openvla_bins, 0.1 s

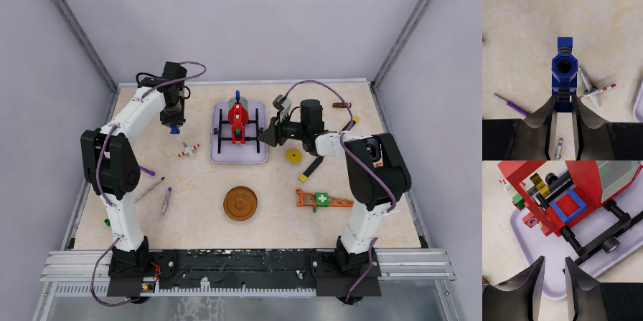R 74 -88 915, -85 -18 50, 51 -53 68, 24. L -236 -127 922, -17 7 98, 99 4 16, 16. Camera 855, -2 -49 -87

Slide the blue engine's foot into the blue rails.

128 128 128 128 128 128 67 131 127 128 124 139 137 0
